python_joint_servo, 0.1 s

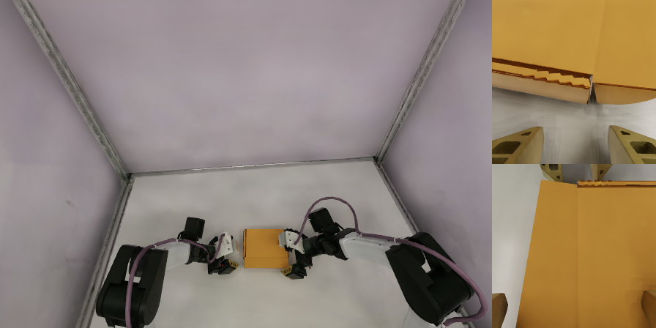R joints 22 105 51 -6 -45 -52, 303 -55 53, 6 79 -61, 100 -7 1, 90. L joints -12 110 52 -10 47 62, 322 106 22, 8 -77 -63, -99 -10 1, 41. Camera -41 63 884, 68 -2 -73, -7 -100 -3
right.servo_j([0.387, 1.826, 0.890, -0.108, -0.788, -0.912])
right.gripper.move(0.090)
left.servo_j([-0.218, 1.923, 0.906, -0.177, 0.827, 1.079])
left.gripper.move(0.041)

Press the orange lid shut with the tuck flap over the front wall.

right.servo_j([0.388, 1.825, 0.890, -0.128, -0.775, -0.906])
left.servo_j([-0.211, 1.898, 0.898, -0.196, 0.844, 1.082])
left.gripper.move(0.040)
